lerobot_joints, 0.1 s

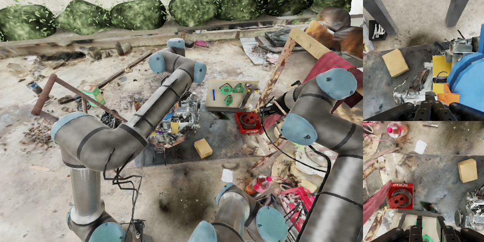R joints 45 -127 111 -96 -70 -42, 375 -362 419, 48 0 -88, -2 100 -1, 25. L joints 53 -63 56 -75 -97 -29, 573 -6 318, -19 -1 -98, 13 99 -4, 0. Camera -43 26 924, 63 -4 -77, -8 -100 -2
{"right_j1.pos": 45.2, "right_j2.pos": -126.8, "right_j3.pos": 111.2, "right_j4.pos": -95.6, "right_j5.pos": -70.2, "right_j6.pos": -42.0, "right_grip.pos": 29, "left_j1.pos": 52.9, "left_j2.pos": -62.8, "left_j3.pos": 56.1, "left_j4.pos": -74.9, "left_j5.pos": -97.4, "left_j6.pos": -28.9, "left_grip.pos": 0}

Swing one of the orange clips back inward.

{"right_j1.pos": 45.2, "right_j2.pos": -126.8, "right_j3.pos": 111.2, "right_j4.pos": -95.6, "right_j5.pos": -70.2, "right_j6.pos": -42.0, "right_grip.pos": 28, "left_j1.pos": 52.8, "left_j2.pos": -62.5, "left_j3.pos": 55.3, "left_j4.pos": -74.4, "left_j5.pos": -97.4, "left_j6.pos": -29.1, "left_grip.pos": 0}
